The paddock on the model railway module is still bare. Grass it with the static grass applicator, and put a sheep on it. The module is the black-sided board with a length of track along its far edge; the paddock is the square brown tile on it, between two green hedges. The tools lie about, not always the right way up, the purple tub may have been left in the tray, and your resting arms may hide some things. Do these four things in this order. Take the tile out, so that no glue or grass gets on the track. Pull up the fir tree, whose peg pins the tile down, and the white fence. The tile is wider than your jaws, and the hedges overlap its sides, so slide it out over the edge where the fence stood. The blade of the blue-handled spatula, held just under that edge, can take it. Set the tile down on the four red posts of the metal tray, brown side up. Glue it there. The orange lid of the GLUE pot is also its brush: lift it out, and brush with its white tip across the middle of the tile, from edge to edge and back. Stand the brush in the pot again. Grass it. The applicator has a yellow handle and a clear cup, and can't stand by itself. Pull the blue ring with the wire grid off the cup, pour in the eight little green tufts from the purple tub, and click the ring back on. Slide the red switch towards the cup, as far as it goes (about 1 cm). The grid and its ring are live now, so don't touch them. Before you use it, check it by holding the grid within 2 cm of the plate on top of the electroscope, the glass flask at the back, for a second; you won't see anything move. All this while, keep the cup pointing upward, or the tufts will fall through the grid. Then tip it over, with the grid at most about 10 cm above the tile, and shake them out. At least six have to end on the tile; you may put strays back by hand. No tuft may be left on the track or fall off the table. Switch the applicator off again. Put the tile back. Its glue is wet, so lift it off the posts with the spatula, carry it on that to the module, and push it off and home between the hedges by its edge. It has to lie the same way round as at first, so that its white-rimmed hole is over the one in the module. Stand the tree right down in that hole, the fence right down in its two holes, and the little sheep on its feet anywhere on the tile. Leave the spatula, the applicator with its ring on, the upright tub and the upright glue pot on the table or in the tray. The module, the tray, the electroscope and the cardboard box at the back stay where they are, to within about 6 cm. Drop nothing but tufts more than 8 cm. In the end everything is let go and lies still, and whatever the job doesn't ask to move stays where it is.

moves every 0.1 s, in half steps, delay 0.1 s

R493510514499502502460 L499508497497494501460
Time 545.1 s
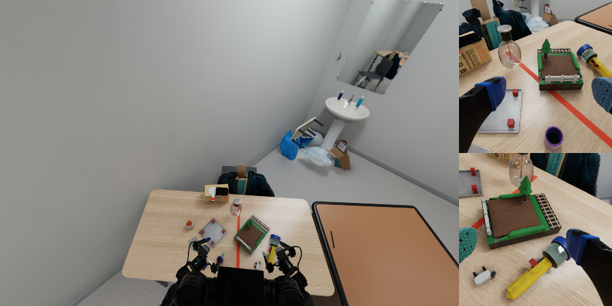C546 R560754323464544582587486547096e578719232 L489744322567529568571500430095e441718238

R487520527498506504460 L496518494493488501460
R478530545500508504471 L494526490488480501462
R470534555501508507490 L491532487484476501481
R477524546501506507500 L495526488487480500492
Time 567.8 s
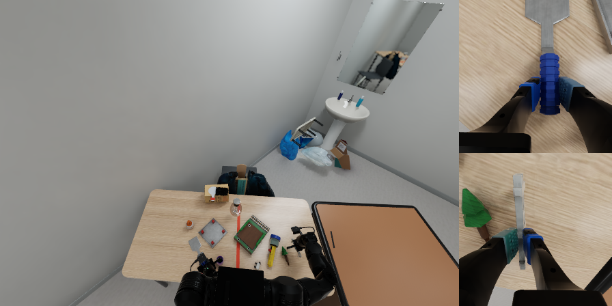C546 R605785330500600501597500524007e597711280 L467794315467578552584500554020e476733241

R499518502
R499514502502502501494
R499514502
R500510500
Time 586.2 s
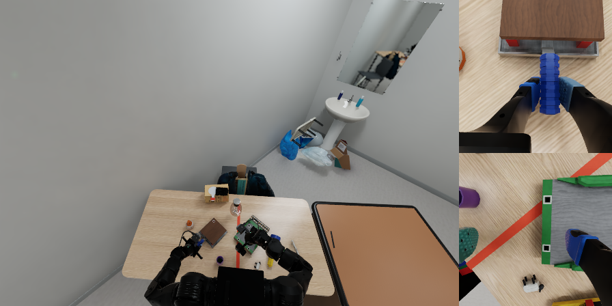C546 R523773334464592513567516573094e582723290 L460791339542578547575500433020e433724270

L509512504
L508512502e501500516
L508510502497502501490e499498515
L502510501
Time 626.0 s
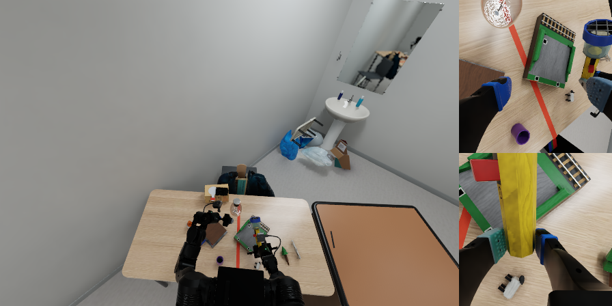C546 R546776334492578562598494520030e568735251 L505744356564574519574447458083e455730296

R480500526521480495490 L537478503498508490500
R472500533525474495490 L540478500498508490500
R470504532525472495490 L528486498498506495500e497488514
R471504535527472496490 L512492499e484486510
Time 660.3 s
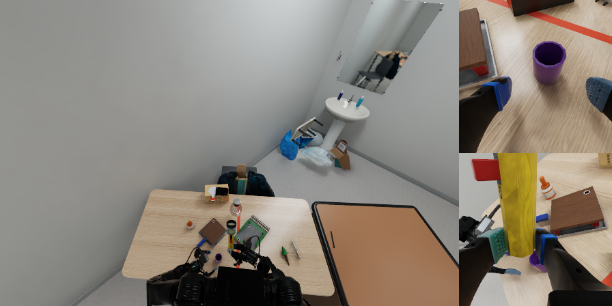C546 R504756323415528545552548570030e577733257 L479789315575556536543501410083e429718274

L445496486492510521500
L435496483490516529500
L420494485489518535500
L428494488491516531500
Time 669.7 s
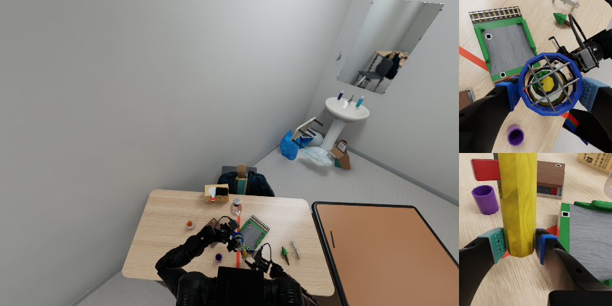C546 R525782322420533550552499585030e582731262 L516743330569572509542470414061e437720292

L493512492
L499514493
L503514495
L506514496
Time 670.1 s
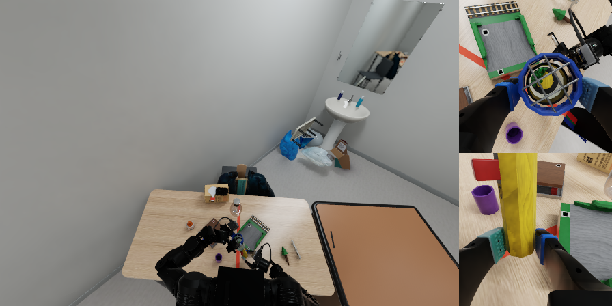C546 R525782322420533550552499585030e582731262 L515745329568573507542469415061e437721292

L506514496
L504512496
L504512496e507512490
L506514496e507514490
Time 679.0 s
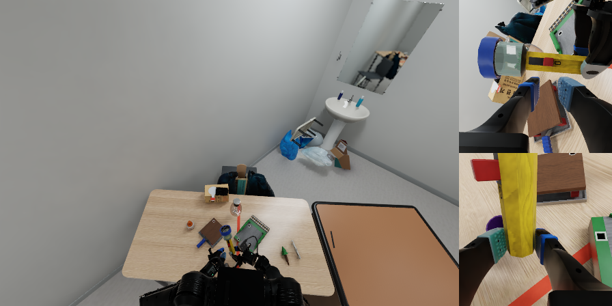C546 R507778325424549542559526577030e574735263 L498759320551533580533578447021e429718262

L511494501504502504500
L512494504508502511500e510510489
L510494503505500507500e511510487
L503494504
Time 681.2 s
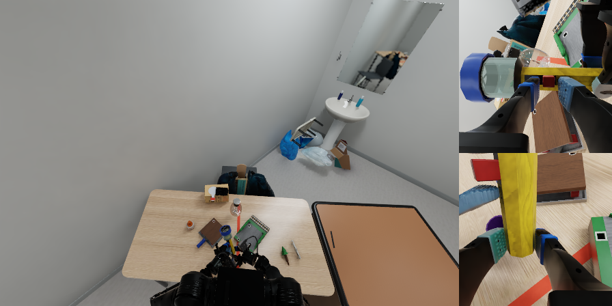C546 R507778325424549542559526577030e574735263 L504761329549529582529583453021e436726263

L492482512
L491480513
L494482513
L495486511
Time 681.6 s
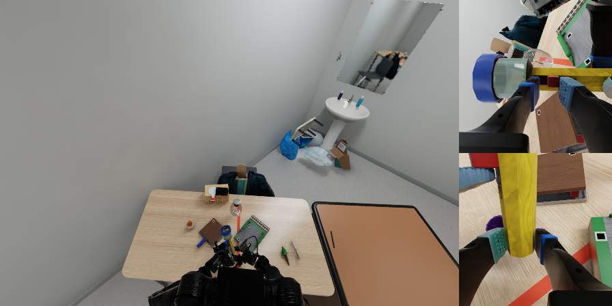C546 R507778326424549542559526577030e574735263 L503759330550530582529583452021e435725264

L496490509
L496490509
L496492509
L496492509
L496492509
L496490509
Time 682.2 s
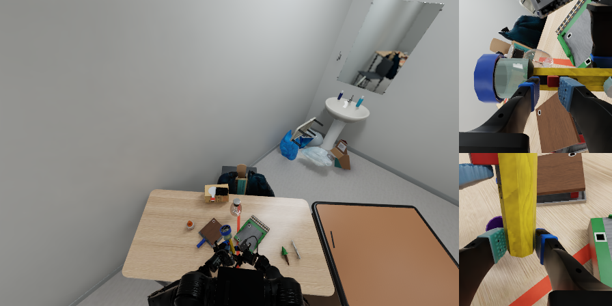C546 R507778326424549542559526576030e574735263 L503758330550530581528583452021e434725264

L496492507
L496494507
L497496505
L496496503
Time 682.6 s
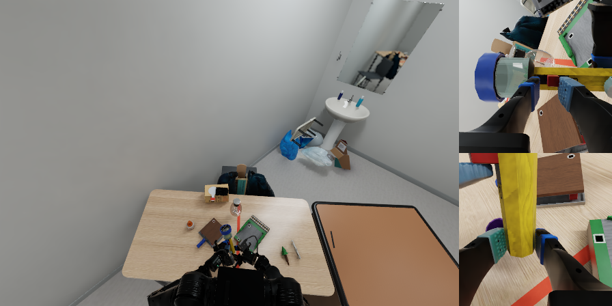C546 R507777327424548543559526576030e573735263 L503758331550529582528583453021e434724264

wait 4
L499500502
L499498502
L499498502
L498496504
L498496504
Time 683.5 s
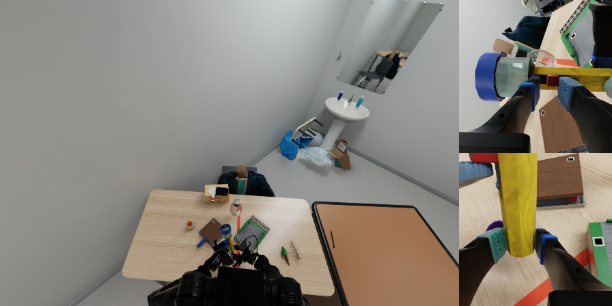C546 R507777327423548543559526576030e573735263 L502757331550529582529584453020e434724264

L498496504
L499496502
L499496502
hold
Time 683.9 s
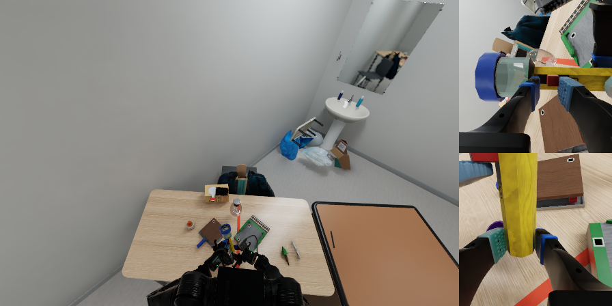C546 R506776327423547543559526577030e573735263 L502757331550529582529583453020e434724264

hold
L496496491502498501500
L489494481
L481492466
R504502502 L478492455
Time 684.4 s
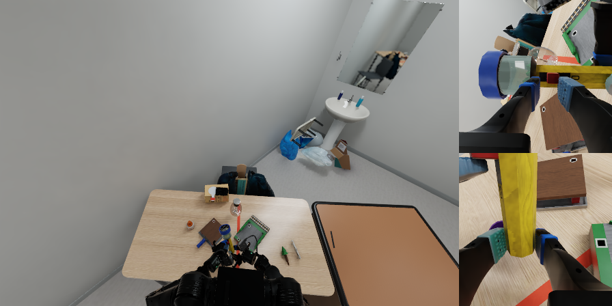C546 R505776325422547541557526578030e573735263 L500756329548529583530584454021e431721263

R506504505 L467494454
R501492507 L462508452493506501500
R496486518499508506490 L460522460489508504500
R495492520496514504490 L463524470490508506500
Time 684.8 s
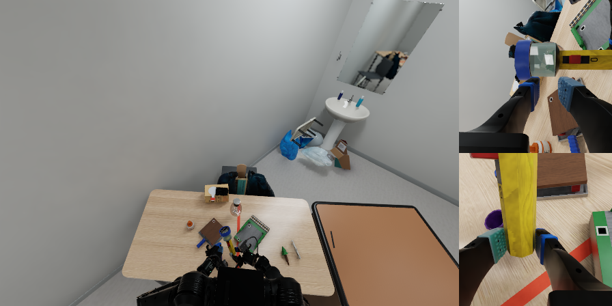C546 R508779325425551542560527576030e573735263 L492752325547524585532585458021e427714261

R495500529491522500490 L481522479492506507500e495484484
R493500537488526501490 L496522480491506504500e502498479
R492500543486530502490 L505520480491504500500
R492504543482534500490 L508520479491504500500
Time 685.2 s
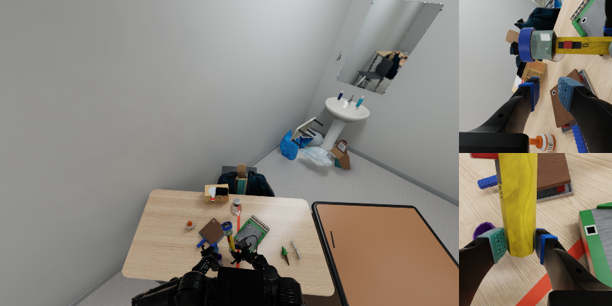C546 R507781331434556549572532561030e568737263 L488752324547525585530585458021e425711260

R492502547484534501490 L507518481491504500500
R491500549486534502490 L507518481490504502500
R494502548485534499490 L506512487495504502500e506506483
R494502548485534499490 L504508493e507506481
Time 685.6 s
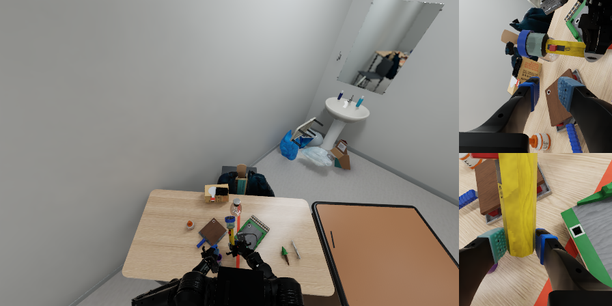C546 R507784339448565556586536537030e560739266 L489754322549528583528584454021e425711259

R491500549487532500490 L499504497
R493500550487530500490
R494496548490522502490e479498546
R496492545495514502490e493494546
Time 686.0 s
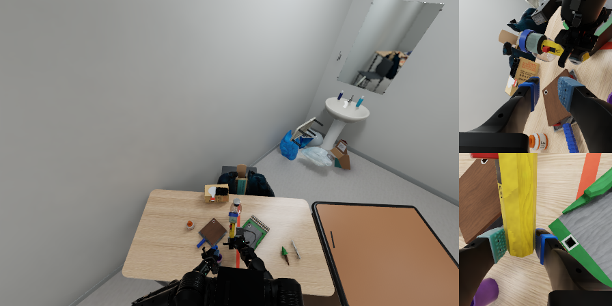C546 R507785347461571558591540513030e553740271 L489755322548528583529584454021e426712258

R496490534500506500490
R499492529 Le507506486
R497492523 Le508506484
R496490525
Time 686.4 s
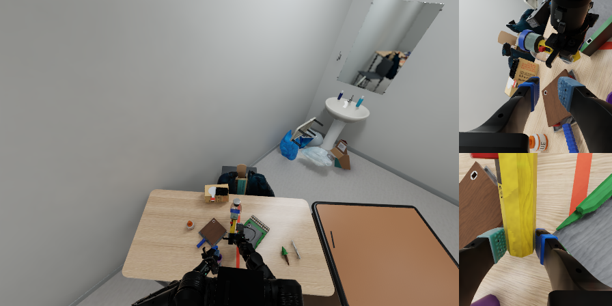C546 R507786351463573558592539509030e552739276 L489755322549528583529584454021e426712257

R497490523e511494528
R497488523e514492530
R499488524
R503490521
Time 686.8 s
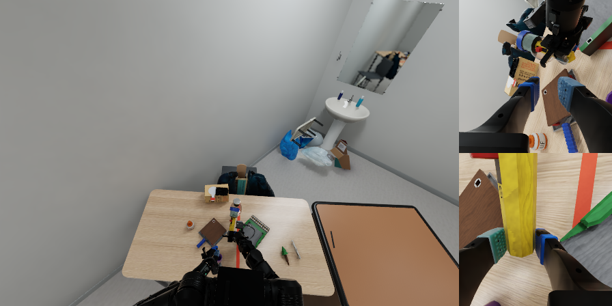C546 R507785354462572558591541509030e553739279 L489755322549529583529584454021e427712256

R500492513
R498492508
R498492508
R498492508
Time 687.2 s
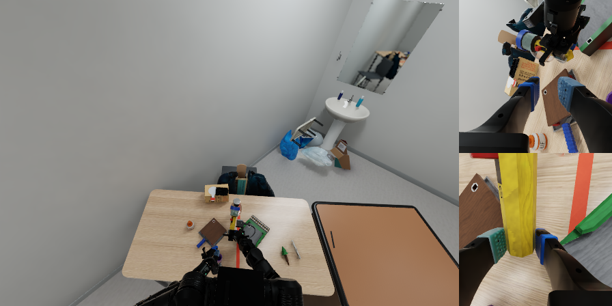C546 R507785355463572558591540509030e553738280 L489755322549529583529584454021e427713256

R498492508
R497494505
R497496501
hold
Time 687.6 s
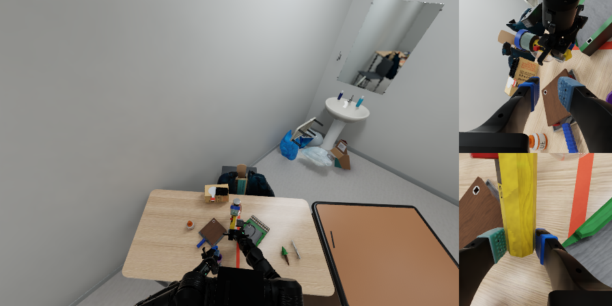C546 R507784356462572559591540509030e553738281 L489755322549529583529584454021e427713255

hold
hold
hold
hold
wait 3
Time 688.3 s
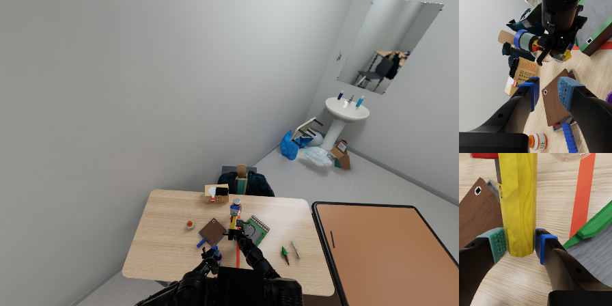C546 R507784356462571559591540510030e553738281 L489755322549529583529584454021e427713255

hold
hold
hold
hold
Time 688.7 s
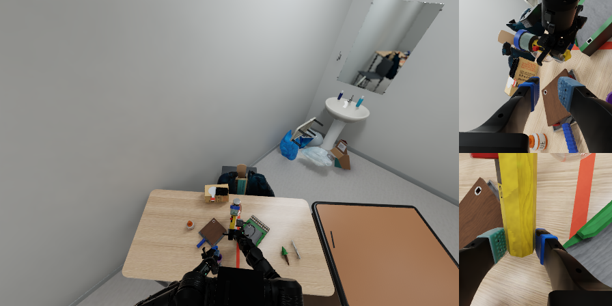C546 R507784356462571559591540510030e553738281 L489755322549529583529584454021e427713255

hold
R501504480499500497490 L493500501
R502506461498498495490 L484500501
R504506444498490490490 L472500502
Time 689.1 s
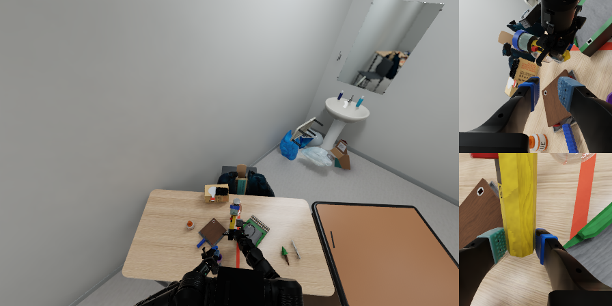C546 R507783355462571560591539511030e554738280 L489754322549528583529584454021e426712255

R508504435498486486490 L464502500
R515496438499480479490 L467502499e492482494
R520494443501476476490 L471504499e496486489
R528492449502472474490 L483504498
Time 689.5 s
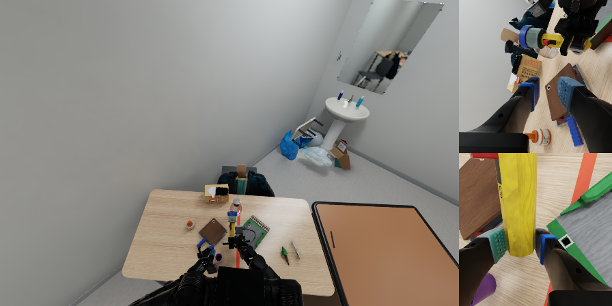C546 R509783342464576554593526524030e562738274 L483754323549527583529585455021e425709256

R529490452500472473490 L493506496
R528490458503472472490 L498502499
R522490464504470473490
R519502476503470472490 Le506506487
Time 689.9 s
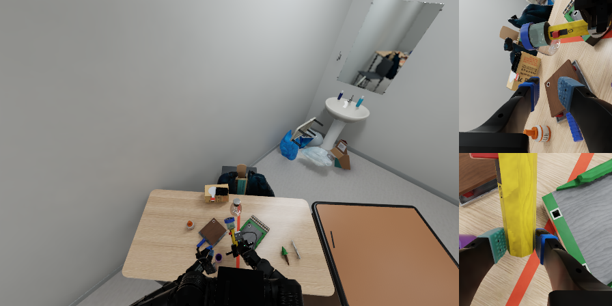C546 R514781332469582548590508544030e570736273 L482755322549528582528584454021e425708254

R517510488504472470490 Le508506484
R507516504504472470490
R497522510503472472490
R496522518504474473490
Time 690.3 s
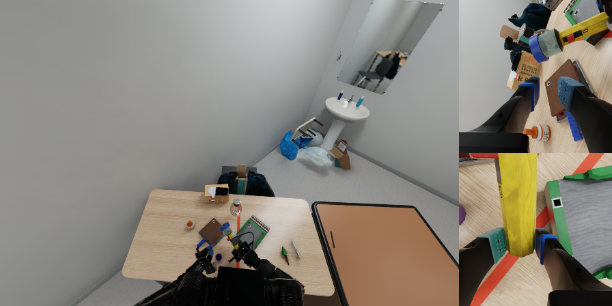C546 R516785331476587544578490562030e572735277 L482754323549528583529584454021e425709253

R496522518504472473490
R499520520504474473490
R502516523507476472490
R504506529512478472490 Le507506486
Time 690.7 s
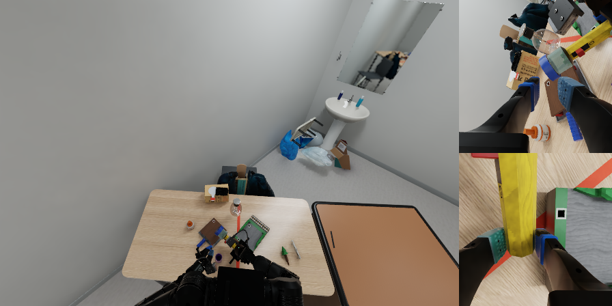C546 R516789333484589543561475575030e569734283 L482755322549528583529584454021e426709253

R504498531516480472490 Le509506487
R507486535522484473490
R508480538527488473490e487502504
R510476538529488474490e485506499
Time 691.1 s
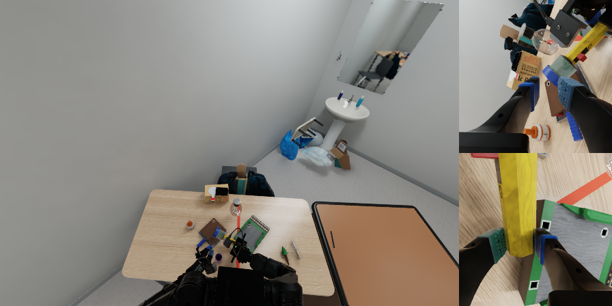C546 R517787340495584554543453577030e567733287 L482755322549528583529584454021e426709251

R508478533525488477490
R511482528523488476490
R510482530524486474490
R510476538527486473490e490504497
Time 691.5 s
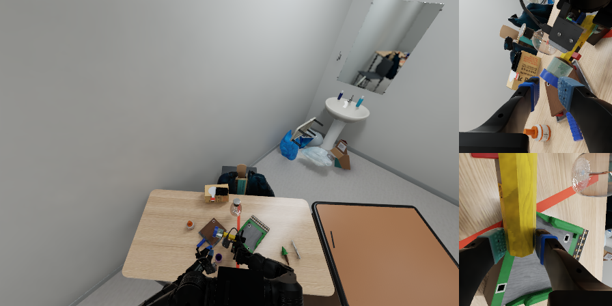C546 R518784345501574568525434571030e566733287 L482755322549528583529584454021e426709251

R510476538527486473490e488508492
R510480534525490477490
R511484528523488476490
R505480530526486475490
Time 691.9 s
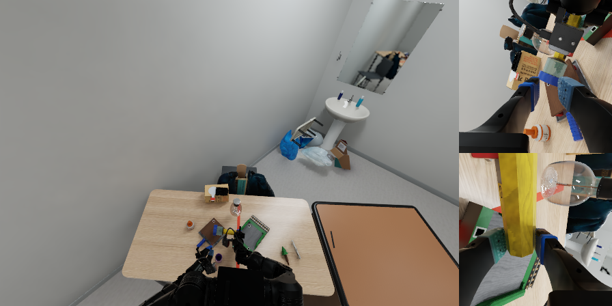C546 R520779352505560580503420560030e564734288 L482755322549528583529584454021e427710251

R504470536528486476490e493504496 Le506504492
R498466535526484475490e490506493 Le507504490
R494468526522486478490
R487472521519482476490
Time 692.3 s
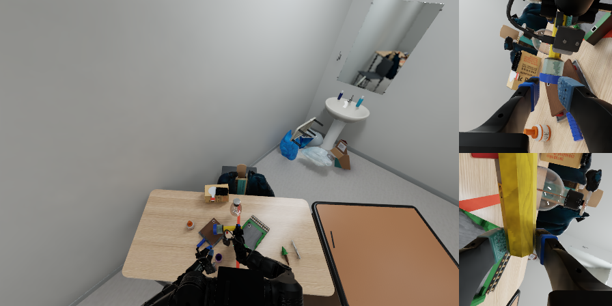C546 R519773358503543590481412543030e563733289 L482755322549528583529584454021e427710250

R482468522520480474490
R480456530524480474490e493500505
R480456530524480474490e493502501
R481464524518482478490
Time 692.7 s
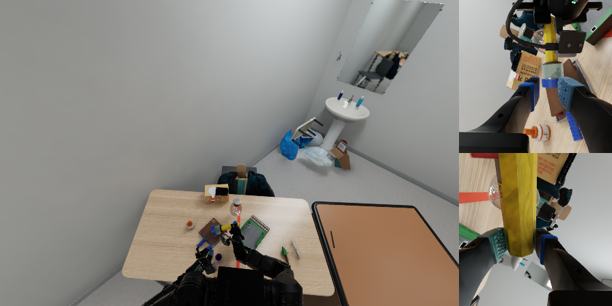C546 R514765363494530595457413524030e563732291 L482755322549528583529584454021e427710250

R480468521517482475490
R477460524520480474490
R474458525520478474490e496494513
R471462521518480473490e494494513
